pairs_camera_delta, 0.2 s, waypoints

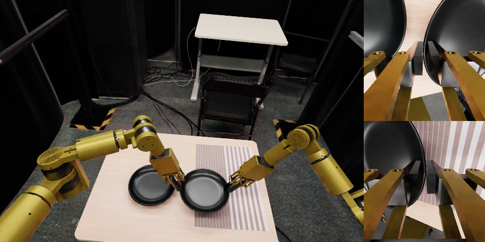R 198 283 958, -44 61 66, 90 32 31, 8. L -9 277 956, 31 71 64, 95 -24 -19, 7. Camera 942, 4 -74 -68

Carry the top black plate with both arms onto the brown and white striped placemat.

R: position x=+14 y=+2 z=+0 rotation rx=+0.0 ry=-0.4 rz=-0.4 grip=-8 | L: position x=+14 y=+5 z=-4 rotation rx=+0.3 ry=-0.5 rz=-0.3 grip=-7
